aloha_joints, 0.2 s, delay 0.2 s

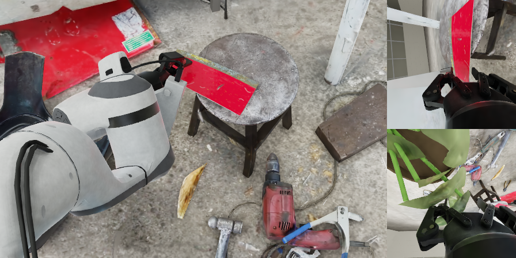R joints -4 -63 -8 -161 -2 126 -9, 346 -355 396, 47 3 -88, -1 100 3, 88. L joints -66 11 50 -125 -132 161 36, 644 123 266, 75 -41 -51, -49 17 -85, 59. Camera 124 -22 1102, 42 10 -90, 23 -97 0
[-1.157, 0.187, 0.877, -2.181, -2.296, 2.811, 0.625, 0.68, -0.063, -1.108, -0.137, -2.808, -0.035, 2.195, -0.163, 1.00]

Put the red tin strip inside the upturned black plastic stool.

[-1.147, 0.187, 0.865, -2.158, -2.208, 2.832, 0.540, 0.44, -0.063, -1.108, -0.137, -2.808, -0.035, 2.195, -0.163, 1.00]
